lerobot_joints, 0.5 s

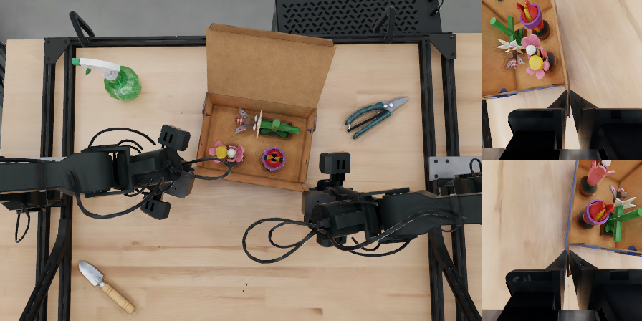R joints 8 86 45 -27 16 2, 3 -143 79, 22 40 -89, 97 -1 23, 3. L joints 8 85 44 -22 -1 28, 48 138 78, 7 -45 -89, -93 29 -23, 3. Camera -1 -3 847, 9 2 -100, 0 -100 -2
{"right_j1.pos": 7.8, "right_j2.pos": 85.7, "right_j3.pos": 45.4, "right_j4.pos": -27.1, "right_j5.pos": 15.7, "right_j6.pos": 2.5, "right_grip.pos": 3, "left_j1.pos": 8.1, "left_j2.pos": 84.6, "left_j3.pos": 43.7, "left_j4.pos": -22.5, "left_j5.pos": -1.1, "left_j6.pos": 28.3, "left_grip.pos": 3}

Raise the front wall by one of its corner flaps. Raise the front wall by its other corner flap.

{"right_j1.pos": -5.1, "right_j2.pos": 82.4, "right_j3.pos": 42.7, "right_j4.pos": -24.4, "right_j5.pos": -1.8, "right_j6.pos": -3.9, "right_grip.pos": 0, "left_j1.pos": 19.4, "left_j2.pos": 89.7, "left_j3.pos": 49.9, "left_j4.pos": -29.0, "left_j5.pos": 14.9, "left_j6.pos": 33.3, "left_grip.pos": 0}
